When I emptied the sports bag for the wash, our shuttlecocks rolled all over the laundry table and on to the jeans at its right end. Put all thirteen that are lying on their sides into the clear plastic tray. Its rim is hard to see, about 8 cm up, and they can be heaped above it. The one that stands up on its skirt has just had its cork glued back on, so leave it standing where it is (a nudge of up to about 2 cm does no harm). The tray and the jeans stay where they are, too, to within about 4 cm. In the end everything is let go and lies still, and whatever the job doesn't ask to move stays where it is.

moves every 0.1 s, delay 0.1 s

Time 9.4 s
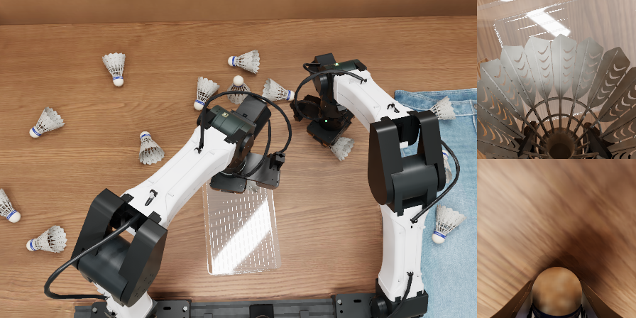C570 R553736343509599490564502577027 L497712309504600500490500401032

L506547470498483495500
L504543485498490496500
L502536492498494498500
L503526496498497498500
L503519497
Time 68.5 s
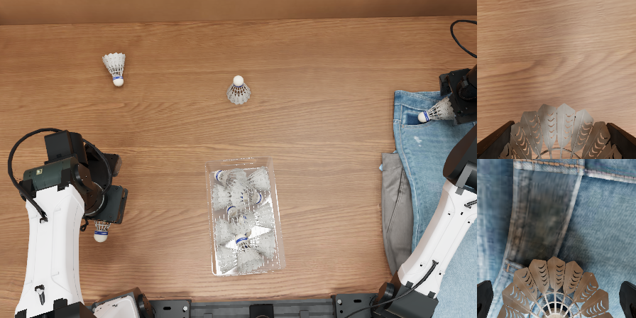C570 R627727360503600502519502402080 L437707293500600509599502483059

R497506498498501500494 L582492488503538494500
R497506498498501500494 L582492487503537495500
R497504499499500500494 L581493486503535496500
R497504499499500500494 L580493486503533497500
R498503500499500500494 L580490489505532497500
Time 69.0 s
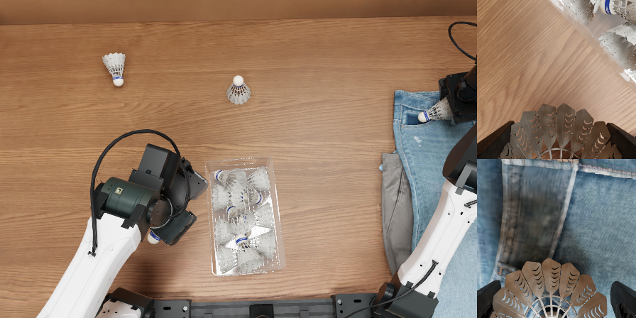C570 R626728359503600501518500402069 L471703288512598514572501431059

R500500501500500500494 L580489493506529498500
R501500501500500500494 L580490496507526499500
R501499501501500500494 L565509498505516500500
R501498501501500500494 L551527500504508501500
R501498501501500500495 L527538501501502503500
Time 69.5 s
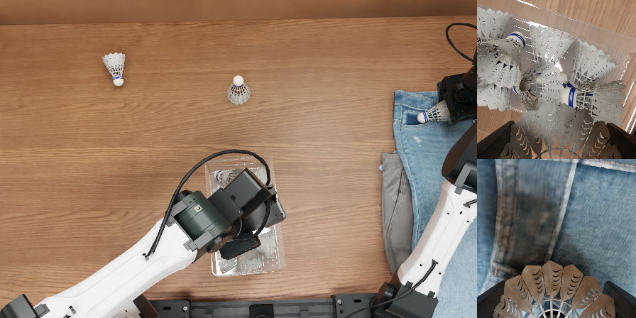C570 R626729359503600500518499402060 L504701284524596517539506408059

R501498501501500500495 L508546498498499506500
R501498501501500500507 L497541497497498507500
R501498501 L496533498498499506500
R501498501 L497521498498499504500
R501498501 L497515498498500504500
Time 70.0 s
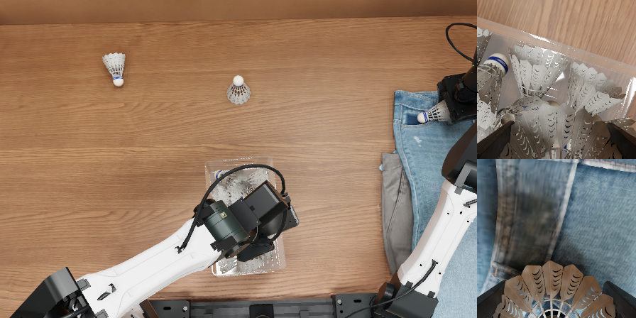C570 R626729359503600500518499402059 L509713285524595518538508408059

R500498501 L498512499498500504500
R500498501 L499510499498500504500
L499510499498500504500
L499510499498500504500
L499508499499500503500
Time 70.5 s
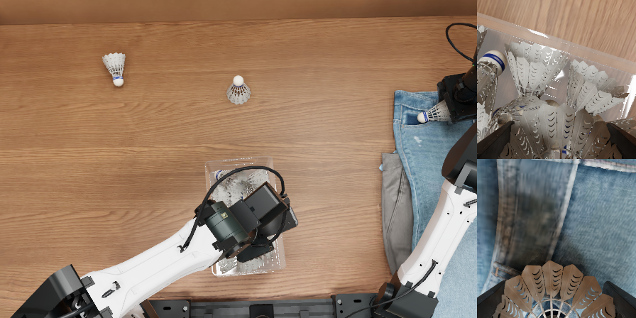C570 R626729359503600500518500402059 L508715284523596517538507408059

L500504500
hold
hold
hold
hold
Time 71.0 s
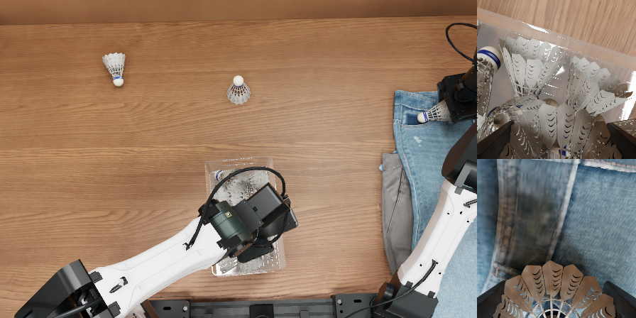C570 R626729359503600500518500402059 L508716284521596516538507408059

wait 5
R500486500501500499500 L500500500500500500515
R500473500503500498500 L500500500500500500515
R487460496502497499500 L498491498500500500509
R475448492501495499500 L495482497
R451447486502484499500 L492465501
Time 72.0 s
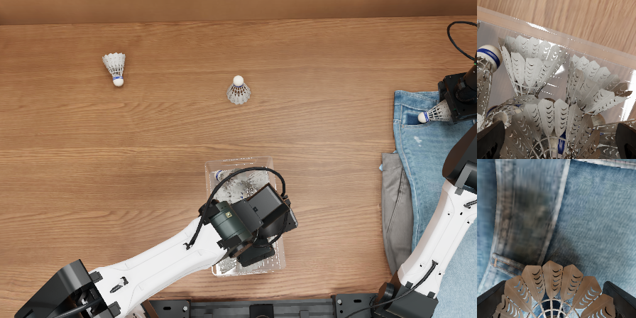C570 R624725358503600499519499402059 L507717283519597515538507408073

R431456479501474499500 L494447510503499496500
R419469471500466500500 L485447534505494494507
R418477470500462500500 L471458552506490495507
R420482467499461500500 L457475562505484497510
R422483467499461499500 L453484562504481498508
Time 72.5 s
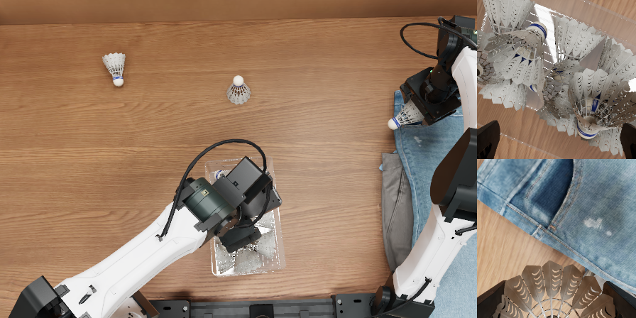C570 R595710349503600502553500415059 L497704293516597518549508413081

R422484467500461499500 L452492563504479498500
R422484467501461499500 L452498564504478497500
R423484467501461499500 L451499566506478497500
R423485467501462498500 L450499566506477497500
R424486466500462498500 L450498566506477496500
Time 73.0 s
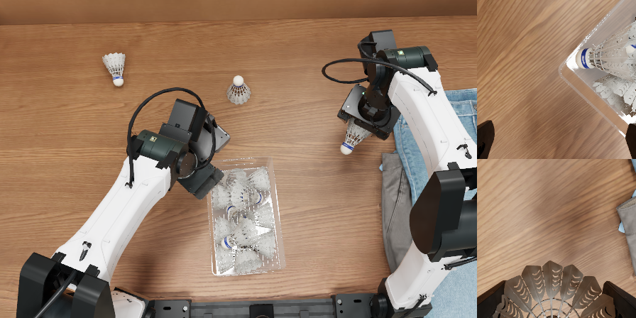C570 R560703337502600505589501454059 L475705318509596527576511436086

R426487464500462497500 L448498567507475496500
R428486464500463496500 L447498567508474495500
R428484466501463496500 L447499567508473495500
R430486472503465497500 L446499566508473494500
R432493477504468497500 L445499566509473494500
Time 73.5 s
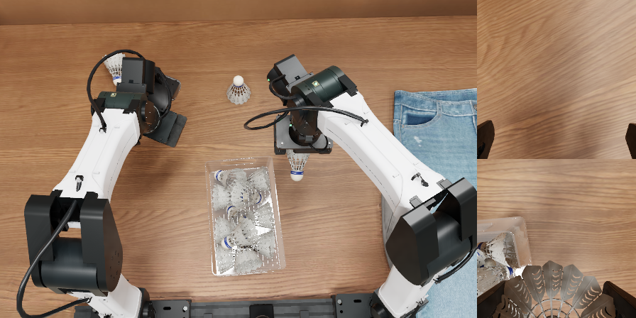C570 R526697323499600507600501506059 L453709345501593536594511467086

R452523483501477495500 L444500566510472493500
R469549488500485494500 L443501567510472493500
R489558494499492494500 L445505563510473492500
R505560493497497492500 L446507561510473492500
R510547495497499492500 L458509545509478493500
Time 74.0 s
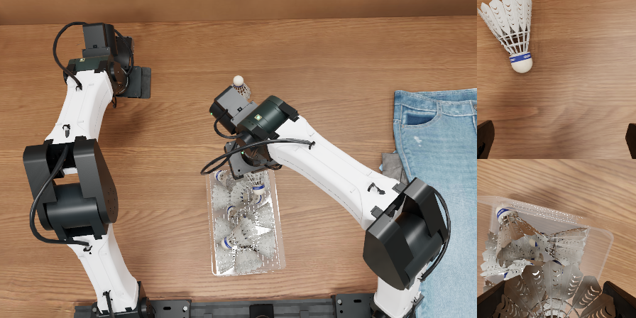C570 R506706317495599511595501532059 L432713372494589545600506502086

R509536495497499493500 L469510533508483494500
R508525495498499494500 L482504517505489496500
R507518495498499495500 L488497511503494498500
R507514496498499495500 L491492507503496499500
R507513496498499495500 L491490507503497500500
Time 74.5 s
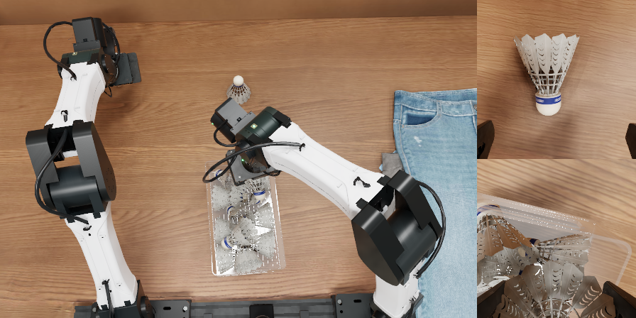C570 R507714317497599510595500533059 L424719381491587549598499519086

R507513496498499495500 L491492505502498500500
R507512496498499495500 L491492505
R506511496499499496500 L492495503
R504507497 L494499500
R501503499 L498502499
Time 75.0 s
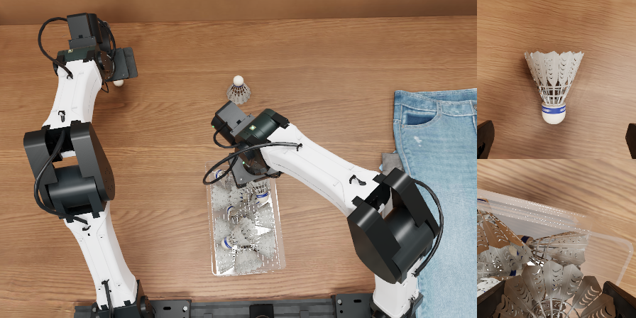C570 R509716316500600509594497533059 L422716383490586551598499521087

hold
hold
hold
hold
hold
R500499500500500500515 L500502506
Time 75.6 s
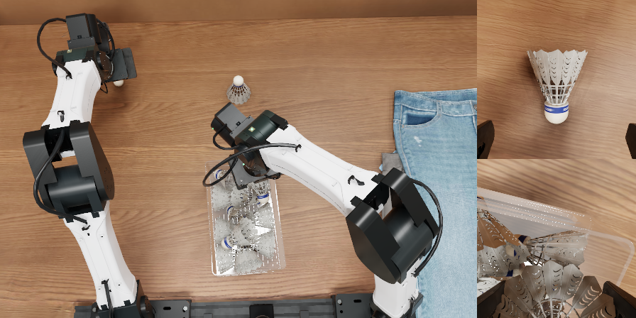C570 R509717316501600509594496534059 L422717383490586550598499521087

R500499500500500500515 L498504511501500500500
R500489499500500500508 L497510519
R500479497 L496515523502499500500
R507462496 L495522526
R510445499503500503500 L495527526502499500500
